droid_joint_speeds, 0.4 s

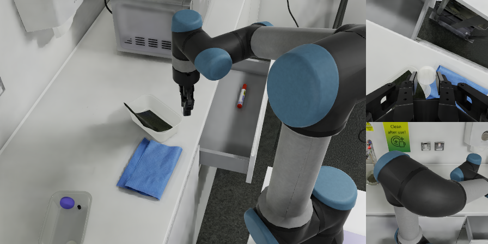R joints -222 -89 118 -119 -90 110, 422 -199 152, 0 1 -100, -47 88 1, 30. Camera 128 665 1041, 23 -65 -72, -94 -33 0

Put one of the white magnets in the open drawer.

[-0.50, 0.26, -0.06, -0.21, 0.00, -0.63, 1.00]
